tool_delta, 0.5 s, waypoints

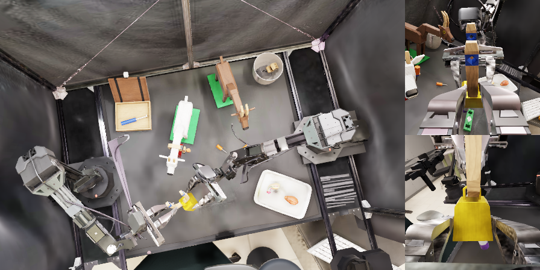R -33 1110 -58, -73 24 -64, -57 31 76, 50. L -90 1050 -76, 81 29 51, 58 -28 -76, 13. Camera 1346, 1 99 15, 100 -1 0

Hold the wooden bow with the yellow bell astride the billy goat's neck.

R499500500500501499490 L492499501499527503487
